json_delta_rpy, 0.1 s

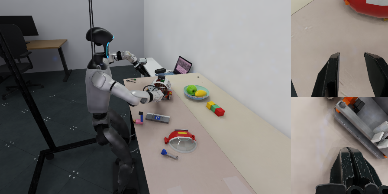R 345 -15 24, 17 69 -70, 92 14 36, 0. L 327 272 108, 61 -22 -76, -50 -85 -15, 30. Camera 69 -845 587, 20 83 -53, 97 -23 0

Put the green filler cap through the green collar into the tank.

{"left": {"position": {"x": -4.9, "y": 13.3, "z": 0.9}, "rotation": {"roll": 1.7, "pitch": 2.2, "yaw": 0.8}, "grip": 0.36}}
